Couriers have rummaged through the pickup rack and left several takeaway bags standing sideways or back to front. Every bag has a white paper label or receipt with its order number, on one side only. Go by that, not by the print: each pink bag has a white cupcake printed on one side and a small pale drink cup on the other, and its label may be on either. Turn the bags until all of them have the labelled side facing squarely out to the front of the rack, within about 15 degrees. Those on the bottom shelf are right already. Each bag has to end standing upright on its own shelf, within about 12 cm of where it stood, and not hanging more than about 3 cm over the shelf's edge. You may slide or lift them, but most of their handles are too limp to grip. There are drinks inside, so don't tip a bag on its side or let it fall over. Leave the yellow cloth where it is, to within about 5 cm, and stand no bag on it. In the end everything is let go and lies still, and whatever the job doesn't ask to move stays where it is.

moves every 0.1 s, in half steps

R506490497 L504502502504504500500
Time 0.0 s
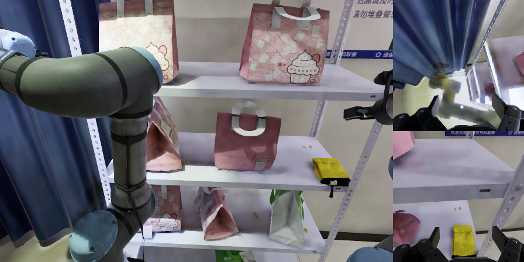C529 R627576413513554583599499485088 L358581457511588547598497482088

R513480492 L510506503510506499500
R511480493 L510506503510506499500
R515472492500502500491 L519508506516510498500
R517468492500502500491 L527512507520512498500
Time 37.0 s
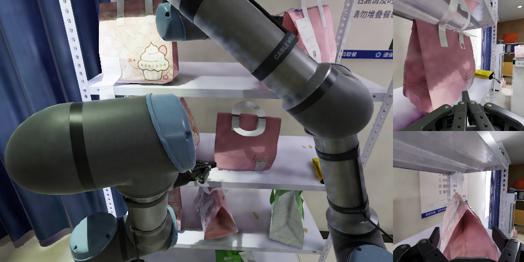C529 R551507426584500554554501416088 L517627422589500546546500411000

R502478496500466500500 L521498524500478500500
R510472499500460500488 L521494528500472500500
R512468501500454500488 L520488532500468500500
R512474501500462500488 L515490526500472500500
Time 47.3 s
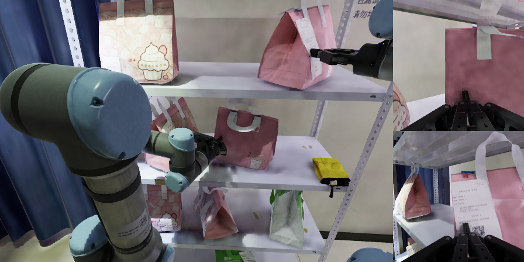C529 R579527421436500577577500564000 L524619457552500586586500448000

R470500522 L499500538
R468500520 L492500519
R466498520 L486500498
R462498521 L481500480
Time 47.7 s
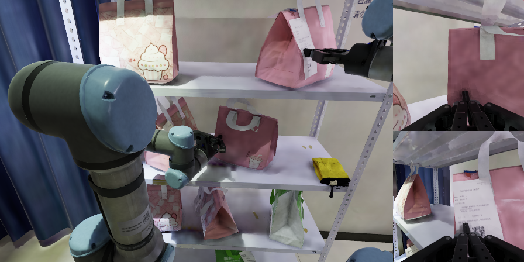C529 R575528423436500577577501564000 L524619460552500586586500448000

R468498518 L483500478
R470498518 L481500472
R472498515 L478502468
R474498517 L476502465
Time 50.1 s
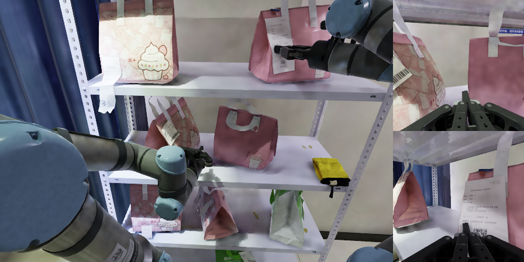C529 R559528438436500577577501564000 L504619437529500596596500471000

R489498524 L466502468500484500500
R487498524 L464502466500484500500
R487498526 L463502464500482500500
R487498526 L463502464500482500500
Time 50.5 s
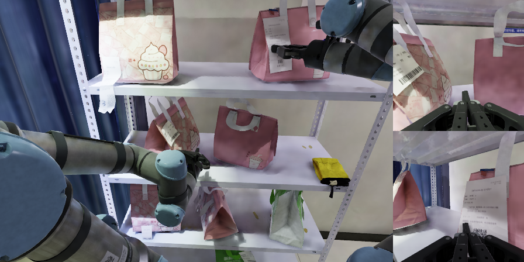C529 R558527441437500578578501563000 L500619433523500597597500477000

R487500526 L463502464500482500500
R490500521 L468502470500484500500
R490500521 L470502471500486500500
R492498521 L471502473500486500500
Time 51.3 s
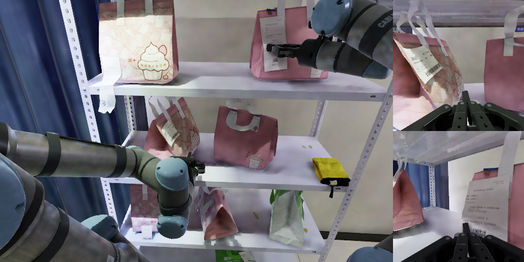C529 R556527446437500578578501563000 L492619426511500599599500489000

R496500515 L479500480500490500500
R496500515 L482500482500492500500
R497498512 L482502484500492500500
R497498512 L484502486500492500500
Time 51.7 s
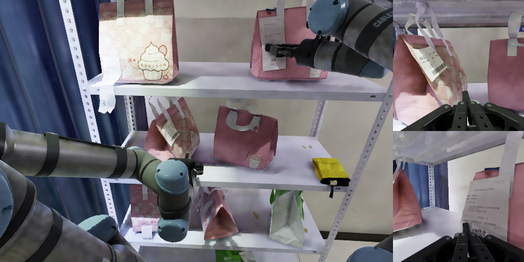C529 R555528447437500578578501563000 L490619424507500600600500493000

R497498510 L486502488500494500500
R497498508 L486502488500494500500
R497500508 L489502489
R497500508 L489502489498496500500
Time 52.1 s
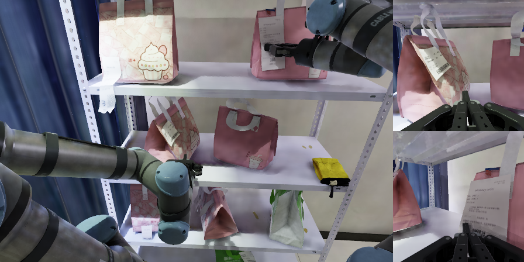C529 R555527449437500578578501563000 L489619423504500600600500496000

R499500506 L491502491
R499498506 L491502491498496500500
R499498506 L493500493
R499498506 L493498495500496500500
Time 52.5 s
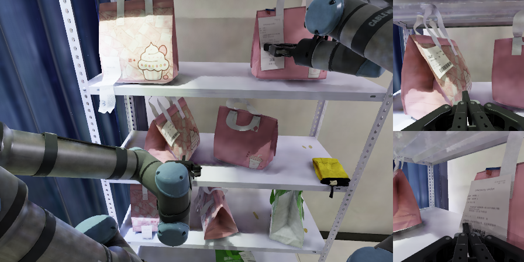C529 R554528449437500578578501563000 L487619422503500600600500497000

R499498506 L495498495
R499500506 L496498497
R499500506
R499500508
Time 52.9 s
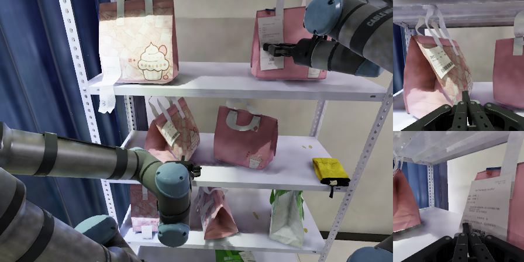C529 R554528450437500578578501563000 L487619421502500600600500498000

R499498508
R499498508
R497498508
R499498506
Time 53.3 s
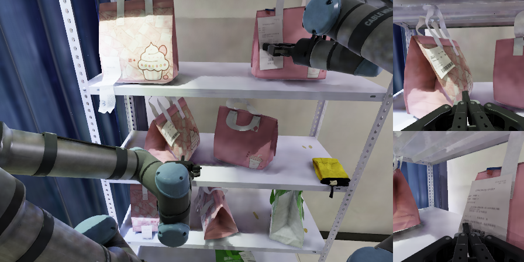C529 R554527451437500578578501563000 L487619421502500600600500498000

R499500506
hold
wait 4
R505498489 L497502506
R511498476 L494502515
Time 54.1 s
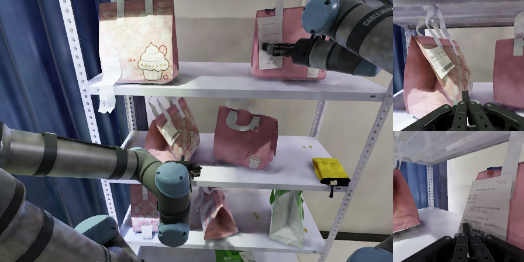C529 R554527451437500578578501563000 L487619421502500600600500498000

R511498476 L494502515
R514502468 L491502523
R516504466 L487504528
R518506462 L484502536
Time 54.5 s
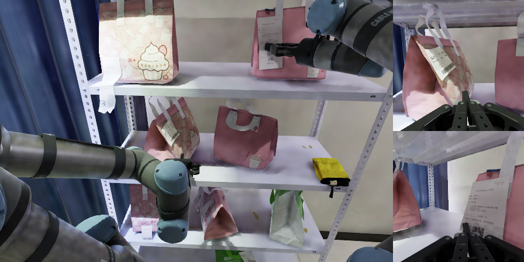C529 R555527448437499578578500563000 L486618424502500600600500498000

R519506457 L483504540500498500500
R519506455 L481504543
R516506462 L484504534
R516508462500500498514 L482502536
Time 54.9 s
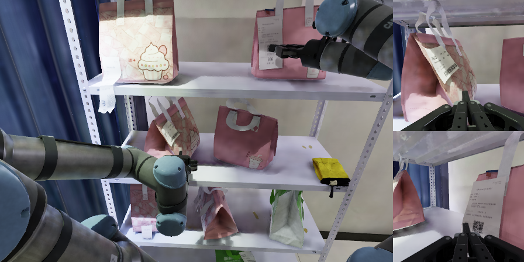C529 R558528443437499578578500563000 L484619429501500600600500499000

R516510462500500498513 L482502536
R517512460500500498513 L480502539
R517512456500500500513 L479504541
R514510464 L484504534
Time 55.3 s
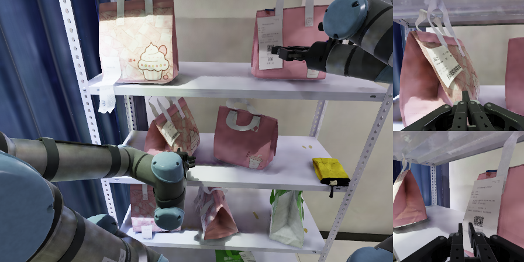C529 R560528439437500578578500563014 L482618434501500600600500499000

R512514464 L477504527500498500500
R512518464 L470504520500494500500
R512524462498498500500 L462504517498492500500
R513526460 L455504513498490500500
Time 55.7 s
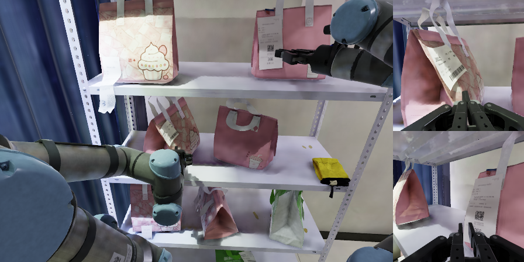C529 R561530434437500578578500563014 L479618437499500600600500501000

R510522469 L463504510498492502500
R510524467 L461504509500492500500
R510524467 L459504509500492500500
R512526464 L455504511500490500500
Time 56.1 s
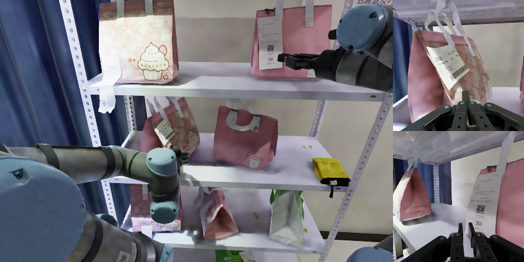C529 R562533430436500577577501564014 L474618438496500600600500504000

R512528462500498500500 L453504512500490500500
R510522469 L461504509498492500500
R510524469500498500511 L461504511498492500500
R510524469500498500511 L461504511498492500500
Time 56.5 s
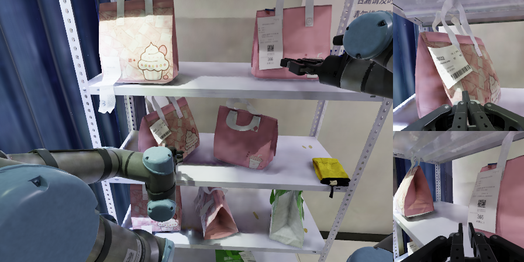C529 R564536426436500577577501564014 L469618440492500600600500508000

R512528466500498500511 L457504513500490500500
R512530464500498500511 L456504515500490500500
R511524471 L463504512500490500500
R510526469 L463502514500490500500
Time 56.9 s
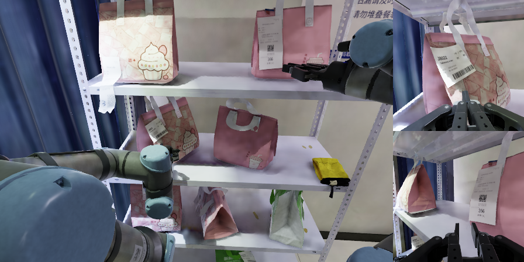C529 R565539423435500576576501565025 L464618441488500599599500512000

R510526469 L464502516500490500500
R512528464 L460502519500490500500
R512530464 L458502523500490500500
R511524471 L466502518500492500500
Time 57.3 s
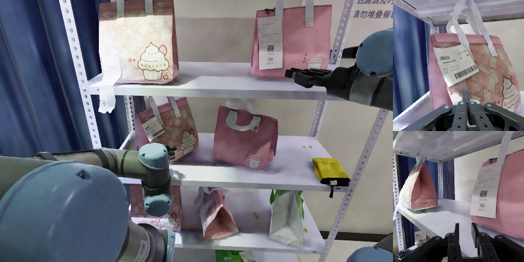C529 R566542419435500576576501565025 L460618444484500599599500516000

R511528473500498500512 L466502520498492500500
R511530473500498500513 L464502522498492500500
R511534473500498500513 L463502525498490500500
R513538470500498500513 L461502527500490500500
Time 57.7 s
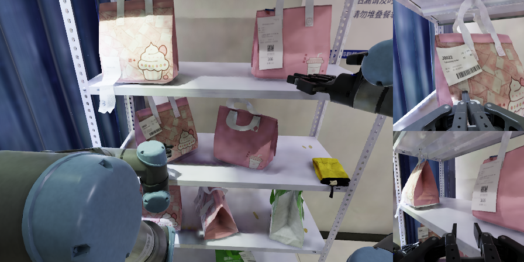C529 R568545415435500576576501565035 L455619446480500598598500520000

R509532477 L468502522500492500500
R511532476 L467502524500492500500
R511534476 L467502524500492500500
R513536474 L463502527500490500500
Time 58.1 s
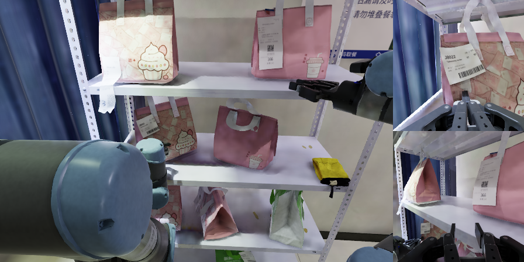C529 R569548413434500575575501566037 L452619449477500597597500523000

R513538472 L461500527500490500500
R511532476 L468500522500492500500
R510534483500498498515 L467500524500492500500
R510538487500498498515 L467500524500492500500
